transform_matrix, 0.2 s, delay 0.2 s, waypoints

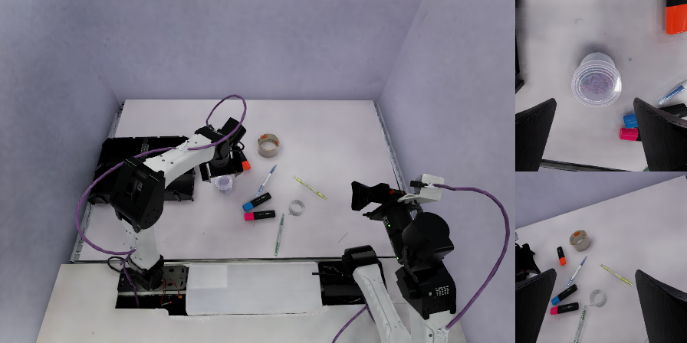R 140 -288 331, 99 4 -10, 0 -93 -36, 82. L 317 99 90, 32 8 -94, 23 -97 -1, 82. Camera -179 10 955, 51 -3 -86, -3 -100 2
right matrix: 0.112 0.001 0.994 0.140 -0.360 -0.932 0.042 -0.288 0.926 -0.362 -0.104 0.331; gripper: 0.082
left matrix: 0.919 0.226 0.323 0.317 0.210 -0.974 0.082 0.099 0.333 -0.008 -0.943 0.090; gripper: 0.082

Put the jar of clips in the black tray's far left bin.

right matrix: 0.112 0.002 0.994 0.140 -0.360 -0.932 0.042 -0.288 0.926 -0.362 -0.104 0.331
left matrix: 0.919 0.226 0.323 0.317 0.210 -0.974 0.084 0.099 0.333 -0.009 -0.943 0.046
